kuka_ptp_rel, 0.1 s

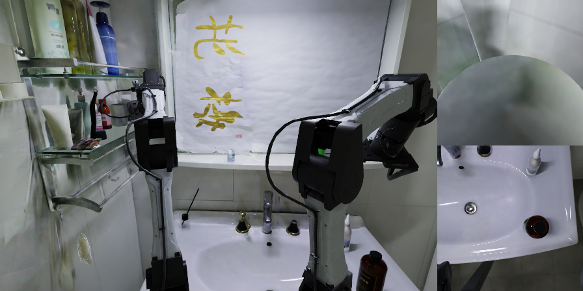R joints -54 78 97 -91 -21 -48, 194 -326 419, 46 -1 -89, -6 -100 -1, 98. L joints 19 118 137 -43 -21 -9, 514 406 524, 69 62 -38, 67 -74 0, 62. Camera -402 19 665, 96 7 -28, 7 -100 -1

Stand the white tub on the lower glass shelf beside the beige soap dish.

L: PTP_REL {A1 -0.21, A2 -0.44, A3 -0.38, A4 0.91, A5 -0.43, A6 -0.22}
L: GRIP(72.1)
